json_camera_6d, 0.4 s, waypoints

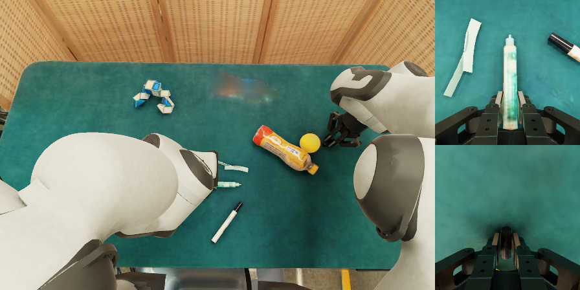R 378 -16 909, -25 48 84, 46 82 -33, 14. L -19 119 850, 39 34 85, 0 93 -37, 16. Camera 858, 1 -37 -93
{"right": {"position": [0.378, -0.016, 0.909], "rotation": [0.852, -0.310, 0.423, 0.463, 0.823, -0.329], "gripper": 0.014}, "left": {"position": [-0.019, 0.119, 0.850], "rotation": [0.921, -0.141, -0.364, -0.005, 0.928, -0.372], "gripper": 0.016}}

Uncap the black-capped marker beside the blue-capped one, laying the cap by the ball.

{"right": {"position": [0.379, -0.015, 0.912], "rotation": [0.850, -0.313, 0.423, 0.465, 0.823, -0.326], "gripper": 0.032}, "left": {"position": [-0.017, 0.118, 0.850], "rotation": [0.920, -0.141, -0.366, -0.005, 0.928, -0.372], "gripper": 0.038}}
